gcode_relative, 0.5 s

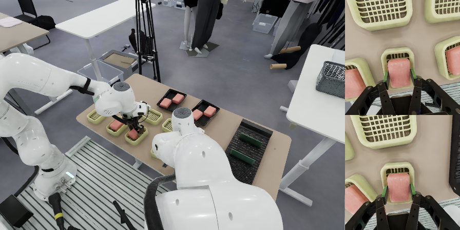R 388 -139 46, 9 -2 -100, -17 -99 0, 54. L 371 169 44, 6 -1 -100, -7 -100 0, 55. Camera -68 -365 900, 57 37 -74, 54 -84 0

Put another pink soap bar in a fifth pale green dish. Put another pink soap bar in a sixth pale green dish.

T1 G91 G1 X5.6 Y1.2 Z17.9 A0.1 B0.1 C0.0 S65.1
T2 G91 G1 X6.4 Y-0.7 Z17.8 A0.0 B0.2 C0.0 S65.2
